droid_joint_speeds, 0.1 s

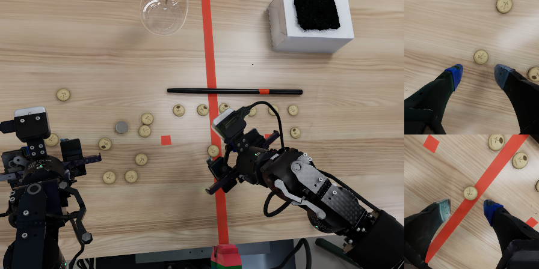R joints 13 11 -49 76 19 -8 -52, 257 3 33, 32 24 -92, 59 -81 0, 44. L joints 3 -37 14 71 -43 8 28, 277 312 31, 53 11 -84, 18 -98 -1, 45. Camera 151 201 701, 20 -24 -95, -6 -97 23

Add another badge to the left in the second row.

[0.00, 0.00, -0.01, 0.00, -0.01, 0.00, 0.00, 0.51, 0.01, 0.00, -0.01, 0.00, 0.00, -0.01, -0.01, 0.50]
